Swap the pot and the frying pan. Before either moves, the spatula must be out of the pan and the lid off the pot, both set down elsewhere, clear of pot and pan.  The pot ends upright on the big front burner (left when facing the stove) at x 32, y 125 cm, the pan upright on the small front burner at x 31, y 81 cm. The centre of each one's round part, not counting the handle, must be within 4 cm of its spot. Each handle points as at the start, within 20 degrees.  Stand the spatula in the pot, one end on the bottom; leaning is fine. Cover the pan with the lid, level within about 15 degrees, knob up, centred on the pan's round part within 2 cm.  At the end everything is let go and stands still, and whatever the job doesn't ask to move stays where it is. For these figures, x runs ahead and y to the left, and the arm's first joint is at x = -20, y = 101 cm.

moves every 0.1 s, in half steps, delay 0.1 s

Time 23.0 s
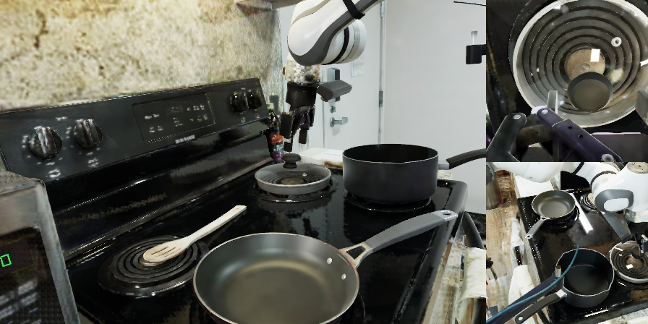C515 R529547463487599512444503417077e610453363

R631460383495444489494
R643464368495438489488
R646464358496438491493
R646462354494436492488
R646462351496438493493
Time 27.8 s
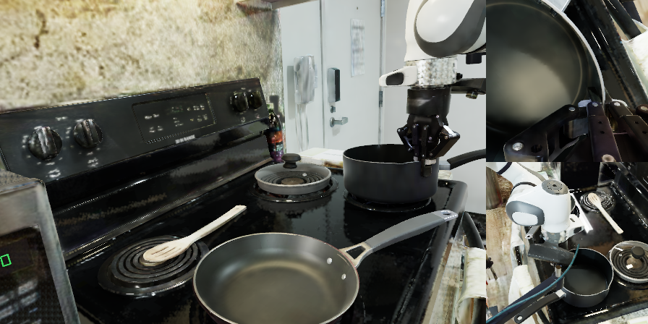C515 R586554414500600500534500406005e636430323

R500506500500500500495
R500492500503500501495
R500476500
R500454500507500503495
R502430499509500503495
R502422499509500503495
R502420496508500502496
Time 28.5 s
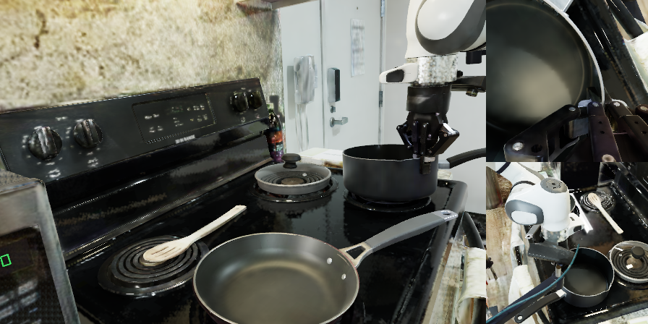C515 R586553414499600501534501406005e637430322

R502430496508500502496
R502440499507500503496
R502450499506500501496
R503456501
R503458501
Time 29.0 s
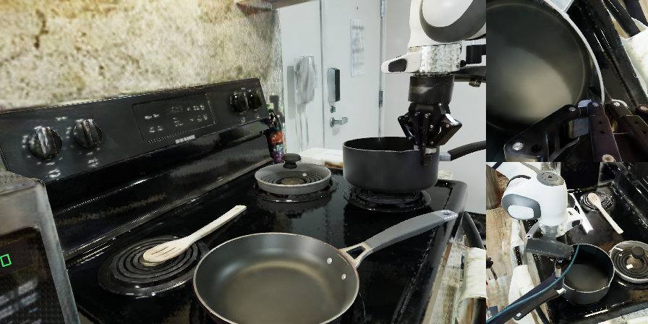C515 R586548414499600503534503406005e639429318

R501458502
R501460502
R501468502
R499480503
R499494503
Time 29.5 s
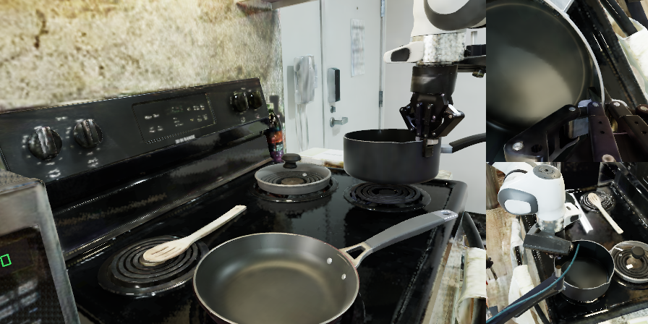C515 R586543413498600505534505406005e640429315

R499504506
R499510506
R499510506
R499510506
R499508506
R499506506
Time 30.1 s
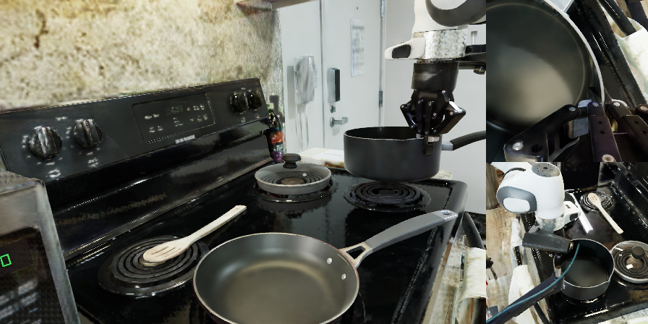C515 R586543413498600505534505406005e640429314

R497502507
R497498507
R497496507
R499498506
hold
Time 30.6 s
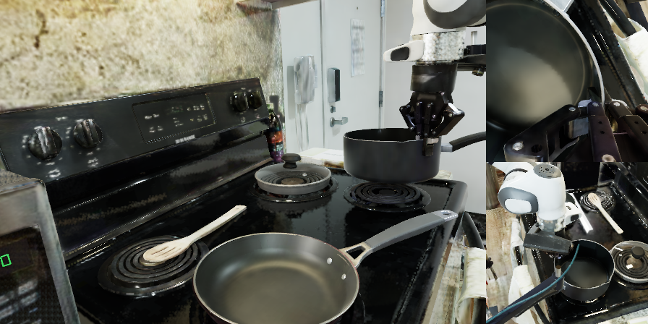C515 R586543413498600504534504406005e640429315

hold
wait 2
R483502492500502500496
R467502483500504500496
R435502466500506500496
R407502453500508500496
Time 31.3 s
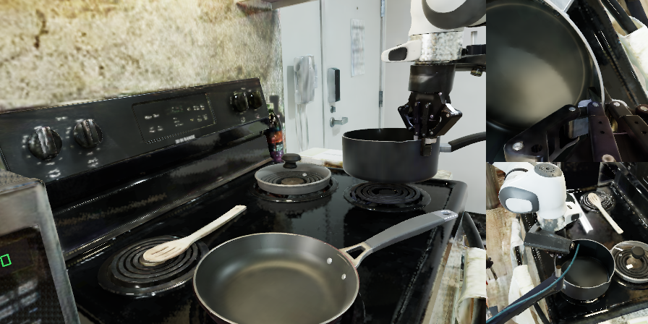C515 R584543413499600504532505406005e640429315

R385504442500510500496
R371504434501510502496
R367506432500512500496
R367508432498512501496
R369508436498514501496
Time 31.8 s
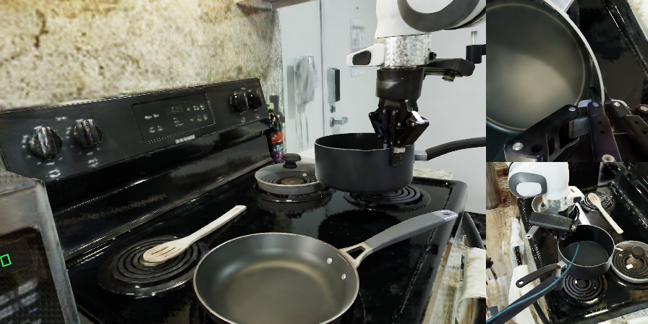C515 R563544402499600506527506404005e636430316

R368508438498514501496
R369508440497514499496
R369508440497512499496
R373510442497512499496
R380510445496512498496
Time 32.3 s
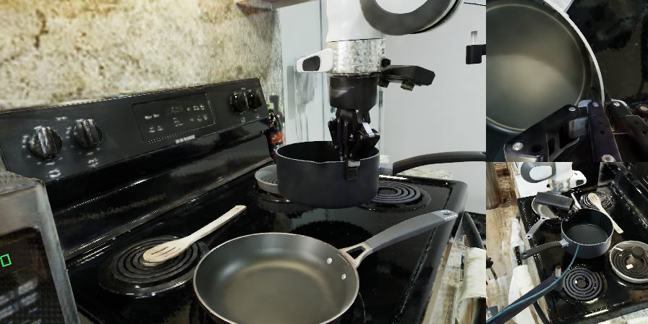C515 R538544389498600506519507402005e629431321

R408528458498510497496
R434546469498508497496
R467558483497504495496
R487562494
R496554498
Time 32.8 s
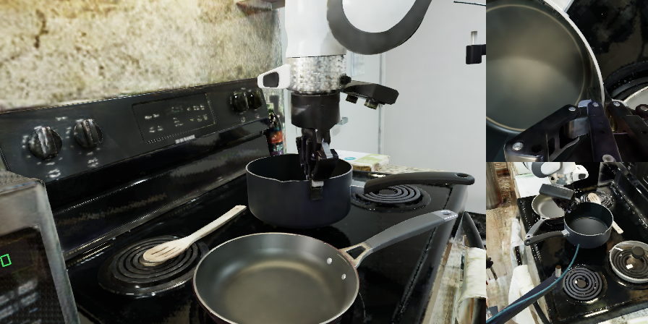C515 R523550382498600506513506401005e621433328

R499542498
R501526497
R503514498
R505506497500500500536
R507504496499500498536
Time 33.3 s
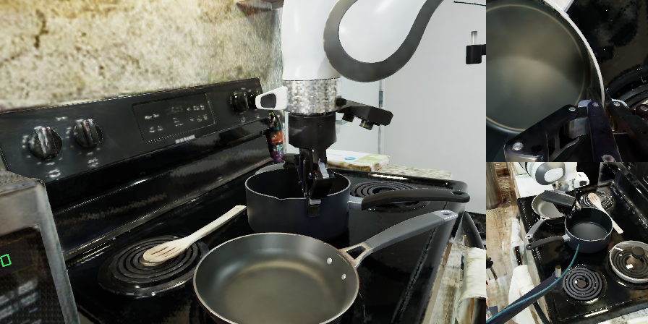C515 R522557382499600505513505401006e618435333

R508504494499500498533
R515510490498500497523
R519514490497500495514
R521516488
R521516488
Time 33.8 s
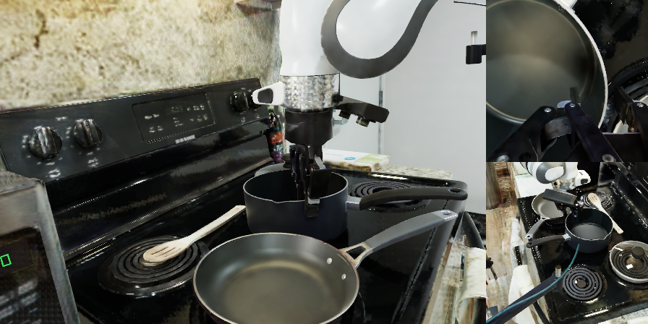C515 R521555383497600506513507401040e618435333

R519516490
R515510490
R508506494
R503500498
hold
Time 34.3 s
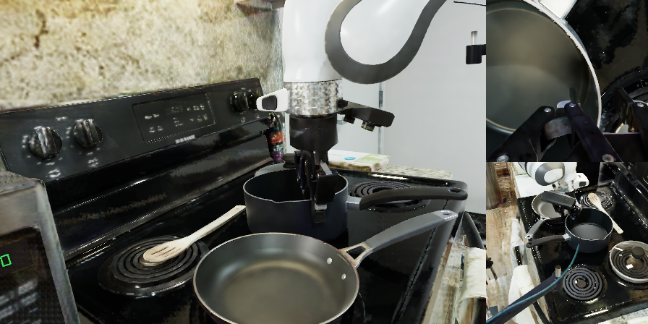C515 R523558382500600505513505401040e618435332

hold
hold
R499496498
R499496498
R499498498
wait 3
R499474498
R499452498
R498424482504496502500
R494406466507492503500
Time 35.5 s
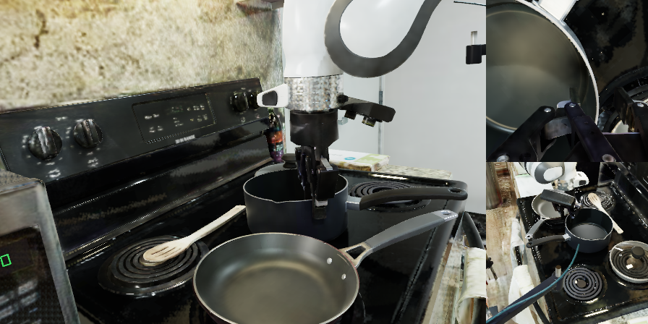C515 R523555382500600505513505401040e619434330

R491412417516482506500
R491426377524474508500
R491450338531468511500
R498468319537468512500
R501486320542468516500
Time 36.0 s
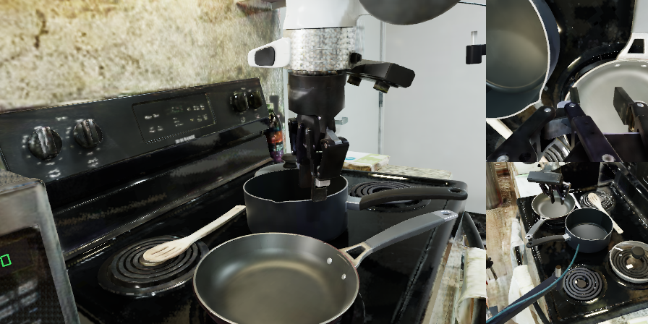C515 R519541363495599514525515404040e627431317

R500498325543466517500
R498510341541468519500
R495516355538470518500
R495516391530476516500
R492512419520482513500
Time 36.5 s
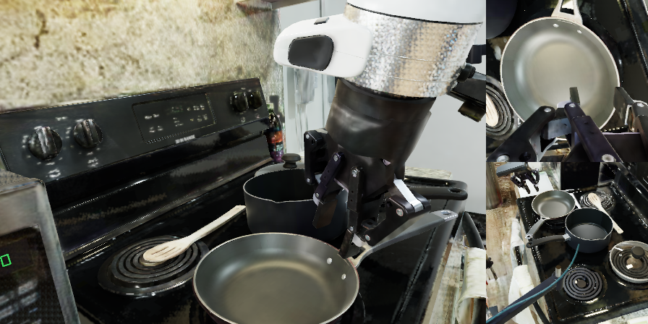C515 R519541329483592535542539418040e637431301

R490504459512488511500
R486498483506494508500
R485496495503496508500
R487494499500496507500
R486496497500496507500
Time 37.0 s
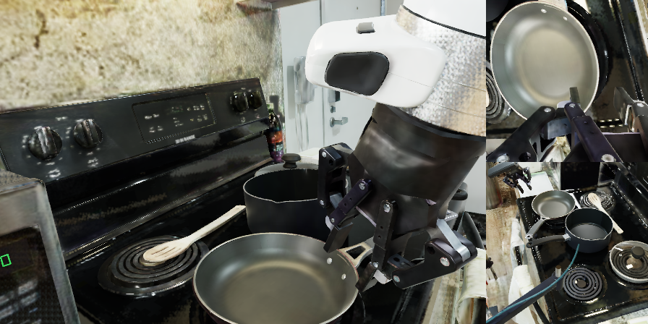C515 R519543322480589540545545423040e639431297

R486496497500496507500
R490496499502498506500
R494498502
hold
hold
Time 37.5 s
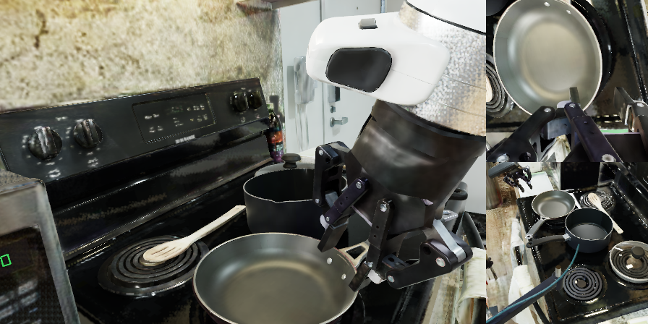C515 R518542322476588540545547424040e639431297

hold
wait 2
R500518500
R498536501
R495574503499502498500
R489606502496504498500
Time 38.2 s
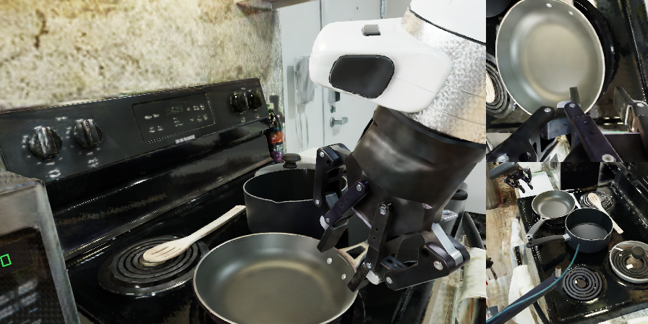C515 R518544323475587542544549425040e637431298

R483612507493504497500
R477608508489502498500
R472584504487502499500
R467562500487502499500
R467536493490500499500
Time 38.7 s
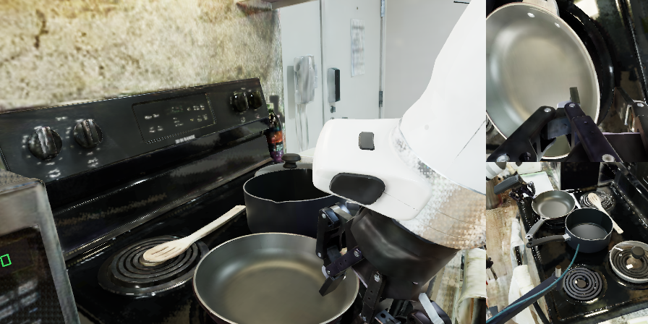C515 R518561328476586544544550425040e625432309

R469520489492500498500
R476510489494502499460
R480504492497502499460
R484500494499502498463
R485500495499502498474
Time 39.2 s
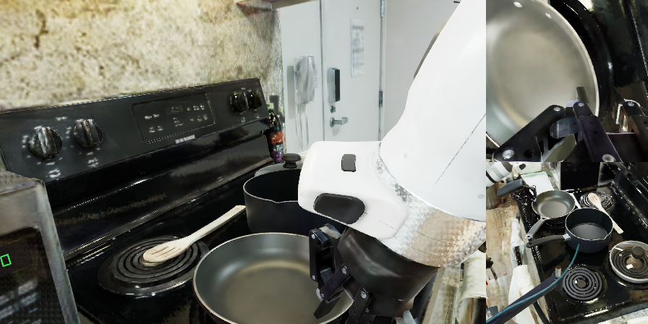C515 R516565327476588541544548424021e620433317

R488498496499502498484
R488502493499502498494
R491504494499502498494
R493504493497500499494
R494490494
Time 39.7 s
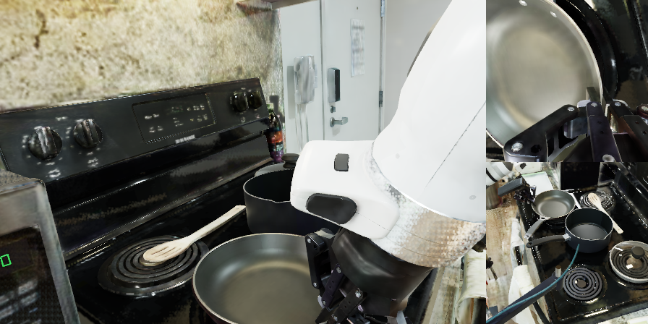C515 R515564327477588542543548424006e619433318

R497476495
R499452496500500500494
R503430498503498501494
R504402502508496504494
R506380508514496507495
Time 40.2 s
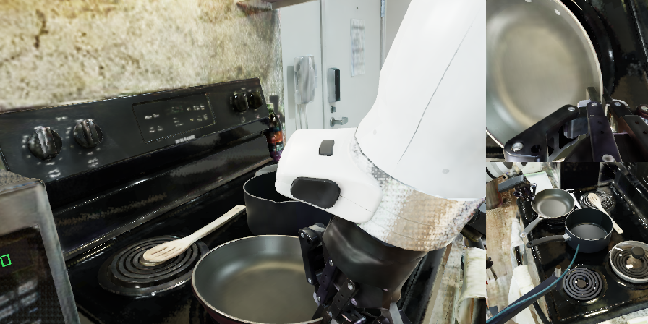C515 R514561325479590538543544421006e621432316

R506374513518494510495
R504370521519494511495
R508386526521496510495
R510402527520498508495
R512424526516498506495
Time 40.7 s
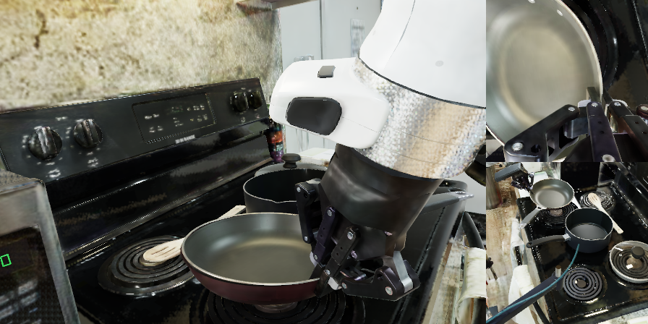C515 R513548324477589539543545422006e630431304

R511440524513498506495
R511450524511498505495
R510456522511498505495
R509458521511496505495
R508456519511496505495
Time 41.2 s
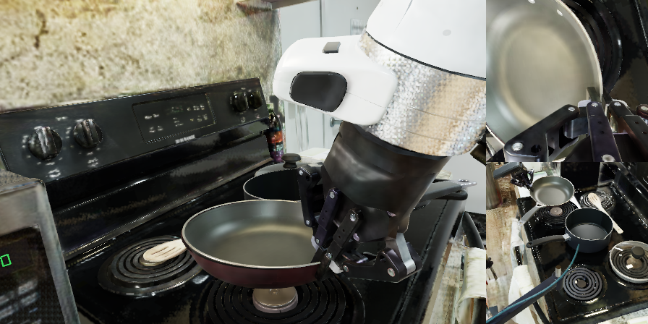C515 R513545324477588541542547422006e633431301

R505456518511498505495
R503458515512498507495
R499466510509498506495
R499476506508500504495
R499486503
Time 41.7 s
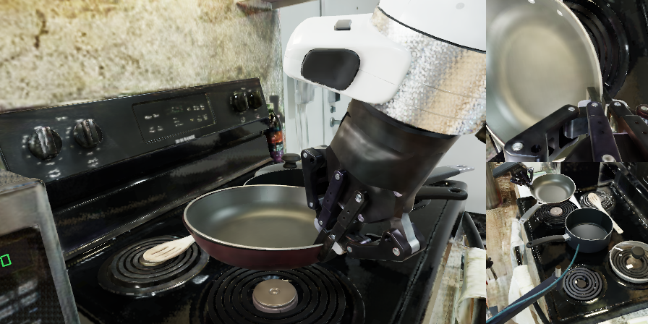C515 R514541326475586544543550425006e636431298

R498496501
R498504501
R497506499
R496506498
R496506498
R494506499
R494506499
R494506499
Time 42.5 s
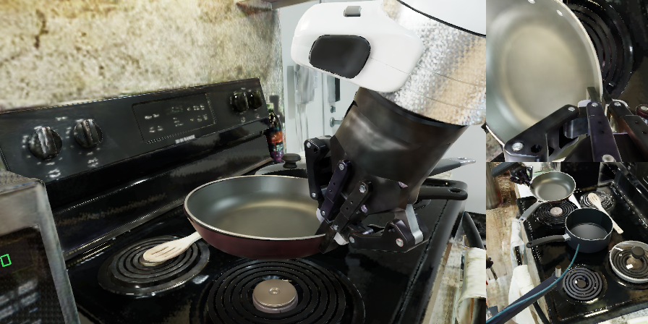C515 R515539327474585546542552426006e638432296

R494504499
R494500499
R492498498
R492496498
R494496499
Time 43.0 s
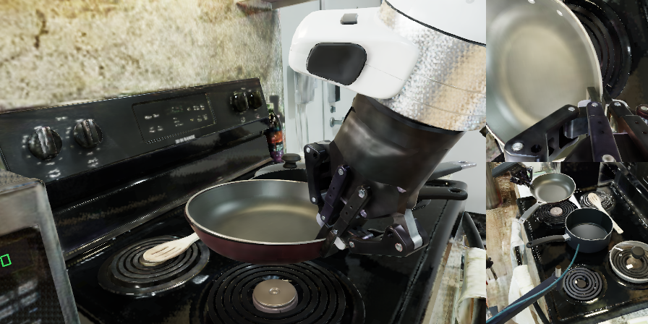C515 R515540327475586545542551425006e637432297

R497496499
R499498503
hold
hold
hold
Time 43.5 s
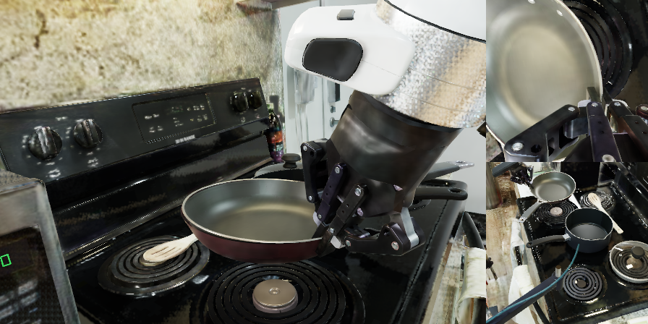C515 R514540326475586545542552425006e637432297

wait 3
R512500514
R522500526
R545500554
R567502576
R588500593
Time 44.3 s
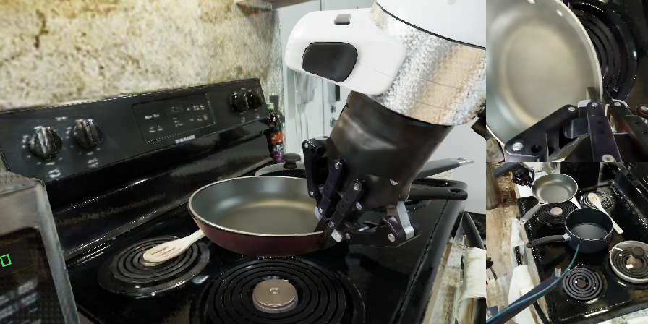C515 R516540331476586545541551425006e638432297

R600496601499494503495
R609492603501494504495
R610490602502494506495
R611492599502494506495
R609492596500494507495
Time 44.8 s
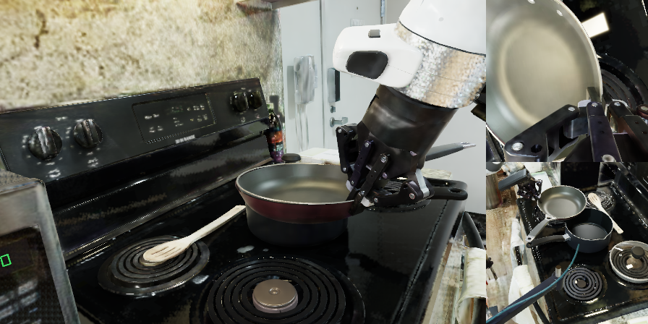C515 R531541353478586545542550424006e646432296

R608494594500494507495
R605494594500494507495
R602496593500494507495
R599496595500494507495
R598496598502494506495
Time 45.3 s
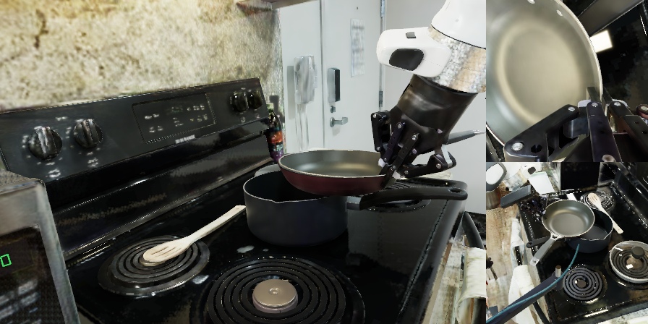C515 R550541373479587545542550424006e655433295

R598496601503494508495
R595496600503492508495
R592496600503492508495
R591496598504492507495
R587496599504494507495
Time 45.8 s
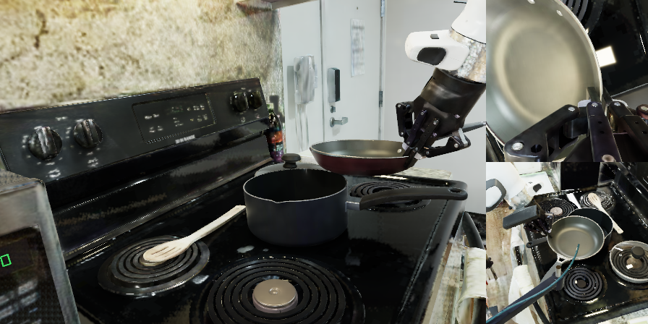C515 R568541394478587544541549423006e659433298

R580508596503494505495
R573522593502492506495e497488562
R550550572502492506495e468482579
R527574556503494505495
R504592531502494503495
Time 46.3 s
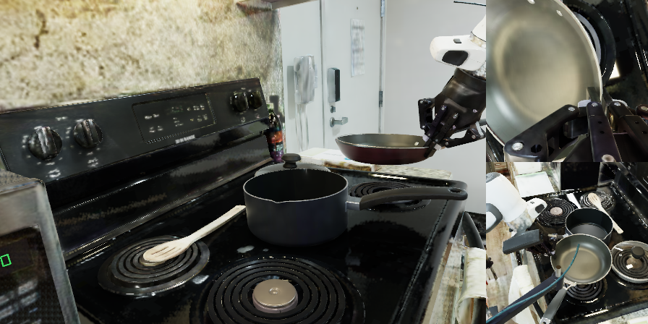C515 R585544411477587545541550424006e658432304

R489606517502494503495
R486596507501494504495
R482582502502496506495
R484560501500498507495
R485540503503500508495
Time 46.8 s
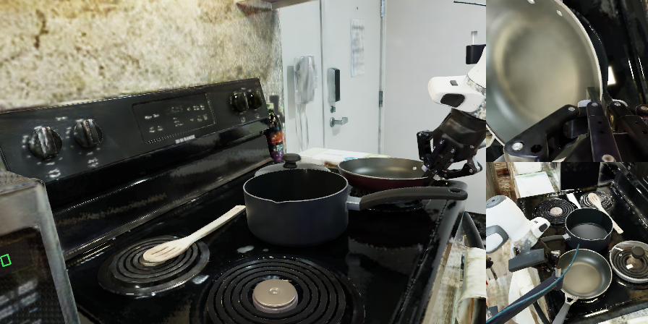C515 R587560414478587544545549425006e643429319

R484518505504502509495
R489510505503502508495
R494508499502500506531
R498508497501500504531
R499510496501500504529
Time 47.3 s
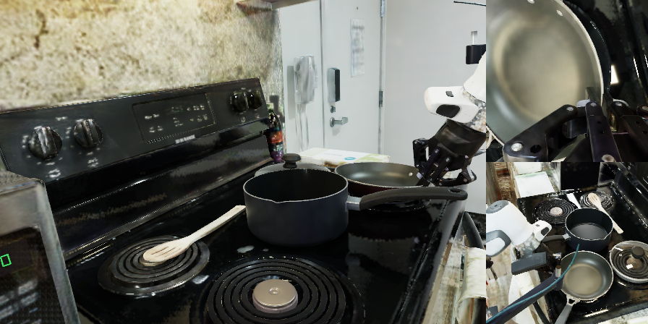C515 R585563415476586545543551425012e636430323

R502514492499500503519
R504516488498500504509
R505518485
R506514487
R503506491
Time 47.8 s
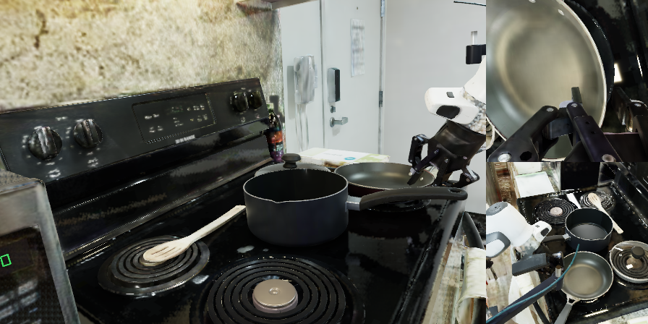C515 R585564415474586545542552426037e636430325

R502500496
hold
R499496498
R499496498
R499496498
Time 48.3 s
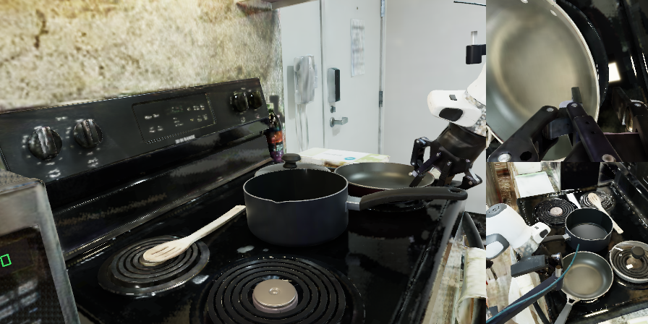C515 R585565414474586544542551425037e636430326

hold
hold
hold
hold
hold
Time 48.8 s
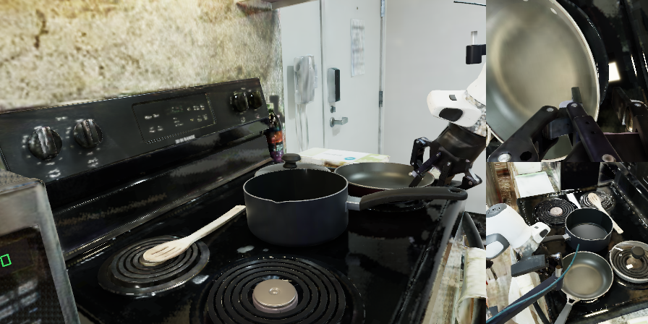C515 R585565414474586544542551425037e636430325

R506478491
R511460481
R505434463496506498500
R495412448492510496500
R444402434484516494500
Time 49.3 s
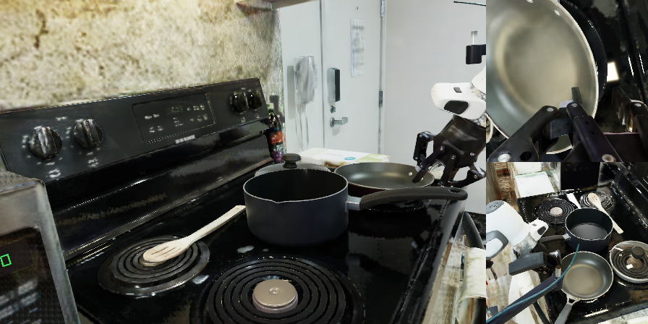C515 R586560413475586544544551426037e642430321

R402402423477520494500
R367410422470526494500
R350418429466528491500
R337432435462530486500
R328446439461530485500
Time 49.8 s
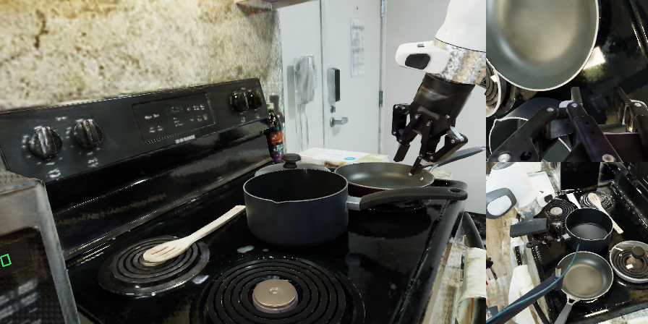C515 R568543399482593533536538415037e657431310

R319466440457530483500
R311484442456530481500
R314500447458530480500
R318510452459528481500
R349516463467522483500
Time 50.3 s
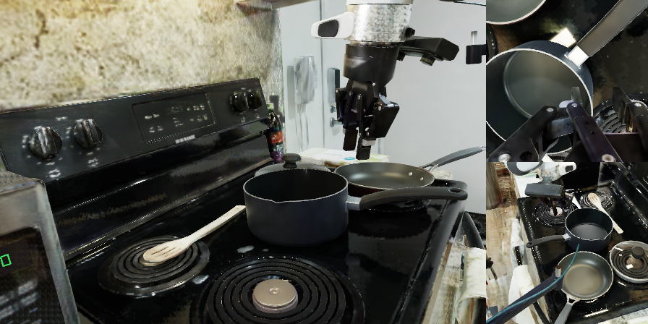C515 R540533386493599514522515404037e643429318

R379520472472518487500
R420520483481512489500
R450518490486508493500
R469516489489506495500
R478514488491504497500
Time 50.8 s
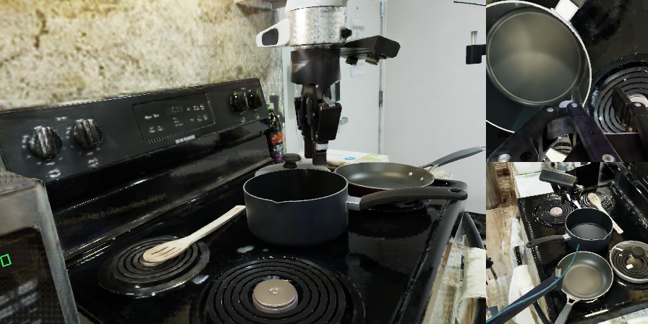C515 R524533383498600504515504401037e626431325

R481514486492504496500
R482514488492502496500
R482514490493502497500
R485512495
R492508498
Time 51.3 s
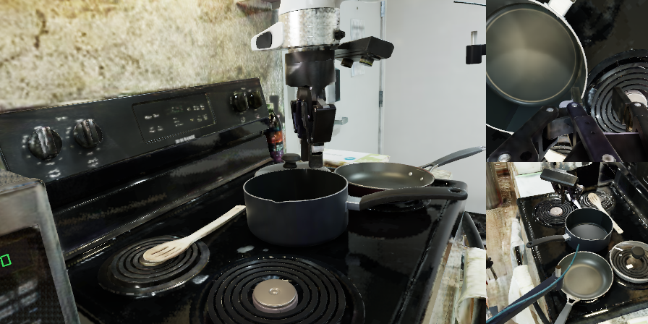C515 R522534382499600501514501401037e624432326

hold
hold
R504496502
R506496501
R504496499
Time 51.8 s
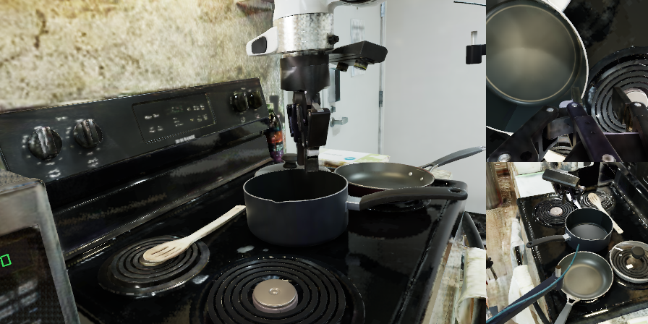C515 R521535382500600500513500401037e622433326

R503496498
R503496498
R503496498
R503496498
R503498498
R503498498
R503500498
R503502498
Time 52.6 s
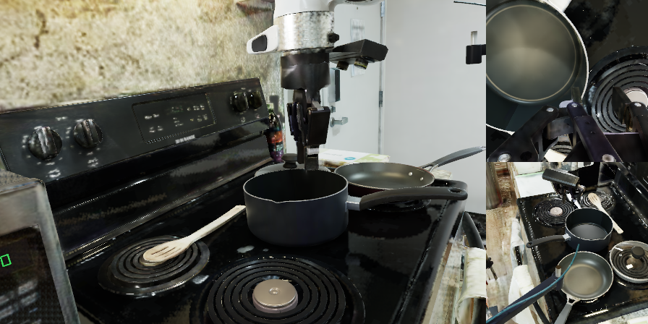C515 R521535382500600500513500401037e622432326

R503502498
R503502498
R503520498
R503538498
R502574499500502500500
R494602502
R491612504
